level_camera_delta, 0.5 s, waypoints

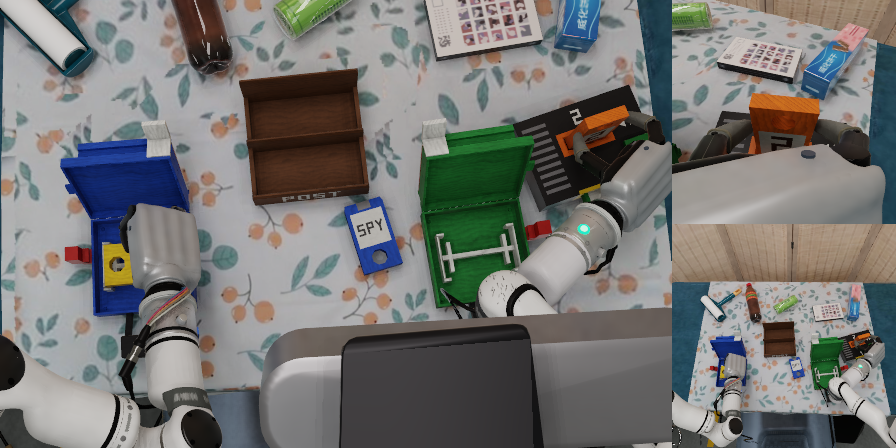R 339 1000 316, -35 45 82, 91 -5 41, 54, tips -9 66 129, -8 140 137, -14 92 79, -32 91 75, -51 96 71. L -222 1041 158, -31 95 -2, 2 3 100, 79, tips -4 50 136, -4 146 145, 8 87 85, 26 89 81, 44 95 78. Camera 1102, 0 98 19, 100 0 0

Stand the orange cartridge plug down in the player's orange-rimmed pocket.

R500525500500500500528t500493500i500508500 L500500500500500500505t500501500r500500500
